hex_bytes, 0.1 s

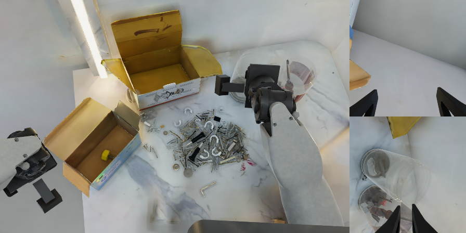R 201 752 396, 5 74 68, 5 -68 73, 14. L -343 771 160, -39 92 2, -71 -29 -64, 69. Camera 966, 0 93 36, 100 0 0

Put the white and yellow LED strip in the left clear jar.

7DE812803800800800D9B7F682D80A7D280981037B
